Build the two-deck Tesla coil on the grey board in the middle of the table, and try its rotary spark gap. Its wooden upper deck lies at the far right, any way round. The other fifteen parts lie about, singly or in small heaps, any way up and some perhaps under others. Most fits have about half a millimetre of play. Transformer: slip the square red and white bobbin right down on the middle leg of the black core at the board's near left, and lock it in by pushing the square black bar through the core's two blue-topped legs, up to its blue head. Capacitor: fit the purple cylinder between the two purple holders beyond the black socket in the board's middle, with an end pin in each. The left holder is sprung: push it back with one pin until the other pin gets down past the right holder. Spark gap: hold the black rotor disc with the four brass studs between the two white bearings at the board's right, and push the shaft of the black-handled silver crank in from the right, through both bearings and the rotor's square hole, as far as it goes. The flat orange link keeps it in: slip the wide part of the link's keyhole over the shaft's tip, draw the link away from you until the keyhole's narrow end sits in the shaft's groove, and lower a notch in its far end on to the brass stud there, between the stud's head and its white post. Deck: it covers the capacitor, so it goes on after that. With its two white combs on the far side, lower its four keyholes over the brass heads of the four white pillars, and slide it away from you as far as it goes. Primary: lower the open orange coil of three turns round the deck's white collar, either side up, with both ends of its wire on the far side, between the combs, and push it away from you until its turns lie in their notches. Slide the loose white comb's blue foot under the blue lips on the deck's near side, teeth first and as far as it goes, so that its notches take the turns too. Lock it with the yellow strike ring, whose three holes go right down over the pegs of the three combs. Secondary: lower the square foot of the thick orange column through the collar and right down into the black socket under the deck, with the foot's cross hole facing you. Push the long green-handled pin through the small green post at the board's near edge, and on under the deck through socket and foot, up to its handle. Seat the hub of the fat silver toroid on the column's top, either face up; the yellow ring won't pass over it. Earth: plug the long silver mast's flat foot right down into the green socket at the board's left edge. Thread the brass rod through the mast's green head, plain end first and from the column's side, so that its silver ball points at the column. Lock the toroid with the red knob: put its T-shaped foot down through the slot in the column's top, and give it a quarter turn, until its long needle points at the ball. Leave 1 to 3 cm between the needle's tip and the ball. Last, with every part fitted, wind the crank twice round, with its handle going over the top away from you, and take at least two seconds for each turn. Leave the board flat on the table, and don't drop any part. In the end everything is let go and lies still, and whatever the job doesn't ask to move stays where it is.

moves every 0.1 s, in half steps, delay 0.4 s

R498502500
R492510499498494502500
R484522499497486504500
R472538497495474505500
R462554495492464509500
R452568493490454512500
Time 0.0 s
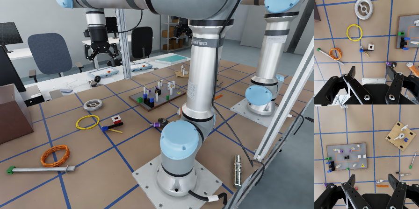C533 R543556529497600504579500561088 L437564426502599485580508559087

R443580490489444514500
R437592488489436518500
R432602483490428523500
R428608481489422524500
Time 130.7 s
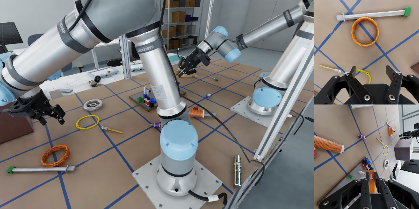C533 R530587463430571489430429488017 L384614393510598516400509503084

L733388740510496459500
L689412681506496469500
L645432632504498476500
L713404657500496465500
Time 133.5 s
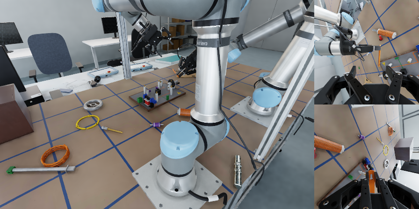C533 R530587463430571489430429488017 L516555471570571511430571488084

L498526500
L500538500
L500536500
L500540500
L500544500
L500546500
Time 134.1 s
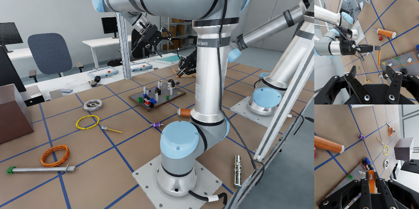C533 R530587463430571489430429488017 L516556471570571511430571488084

L500548500
L498548500
L498546500
L498538500
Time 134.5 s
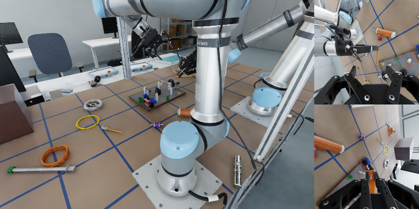C533 R530587463430571489430429488017 L516561471570571512430571488084

L500536500
L500534500
L500532500
L500530500
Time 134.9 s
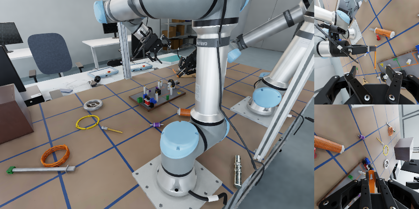C533 R530587463430571489430429488017 L516566471570571512430571488084

L500528500
L502526500
L502524500
L502522500
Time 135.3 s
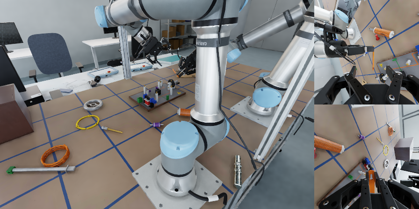C533 R530587463430571489430429488017 L516569471570571512430571488084

L502520500
L502518500
L502516500
L502514500
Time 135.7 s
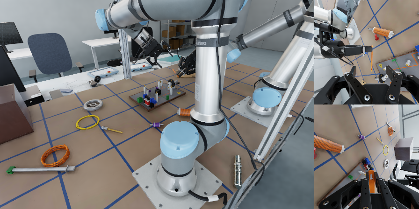C533 R530587463430571489430429488017 L516572471570571512430571488084

L504514501
L504512501
L504512499
L504512499
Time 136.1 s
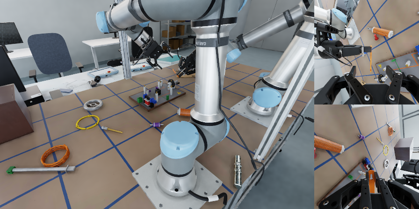C533 R530587463430571489430429488017 L516573471570571512430571488084

L504512499
L504512501
L504512501
L504512501
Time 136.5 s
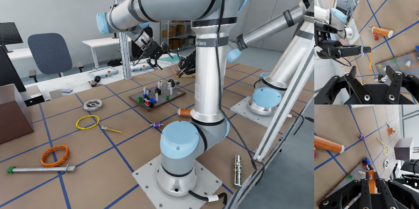C533 R530587463430571489430429488017 L517574471570571512430571488084

L504512501
L504512501
L504510501
L504508501
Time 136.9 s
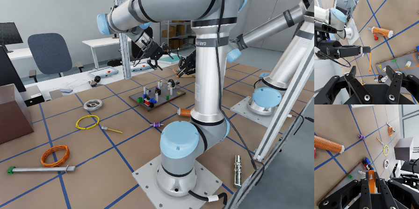C533 R530587463430571489430429488017 L517575471570571512430571488084

L502506500
L502506500
L502504500
hold
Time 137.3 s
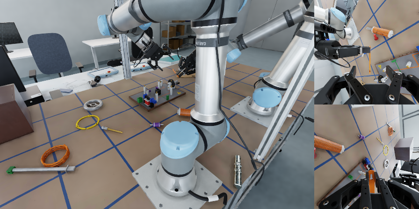C533 R530587463430571489430429488017 L517576471570571512430571488084

hold
hold
hold
hold
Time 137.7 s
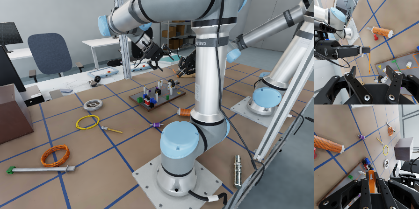C533 R530587463430571489430429488017 L518577471570571511430571488084

L498500500502500500460
L498500500502500500460
L498500500502500500460
hold
L498498500500500500460
L500498500500500500463
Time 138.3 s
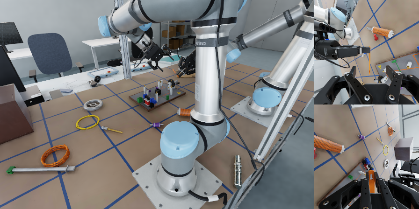C533 R530587463430571489430429488017 L518577472570571511430571488084

L500498500500500500476
L500498500500500500476
L500498500500500500483
L500500500500500500495
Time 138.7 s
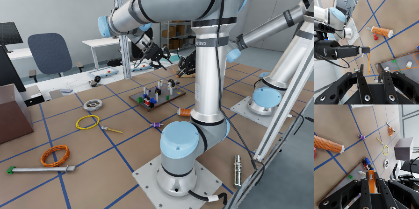C533 R530587463430571489430429488017 L518577471570571512430571489044

hold
hold
hold
hold
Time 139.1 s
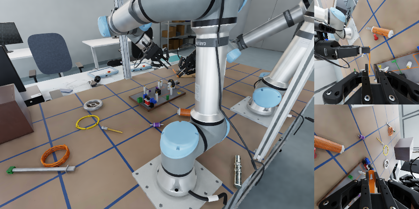C533 R530587463430571489430429488017 L518577471570571512430571489019

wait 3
L508508501
L516518503
L524524504
L528528505
L530530505
L528530503
L526528503
L524526502
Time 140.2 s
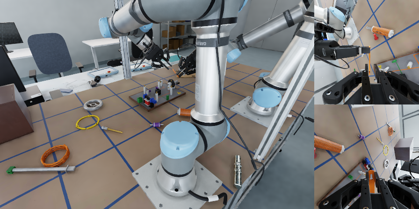C533 R530587463430571489430429488017 L519578472570571512430571489020

L522522504
L520520504498500498500
L516516503
L514514503
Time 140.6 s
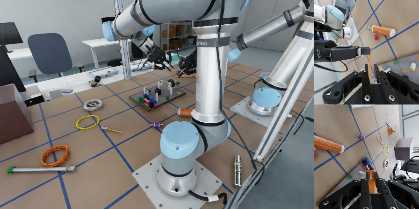C533 R530587463430571489430429488017 L522582472570571512430571489020

L514514501
L514514501
L514514501
L512512500
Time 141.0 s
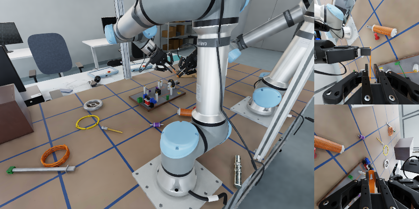C533 R530587463430571489430429488017 L524584473570570512430571489020

L512512502
L510510502
L510510502
L508510501
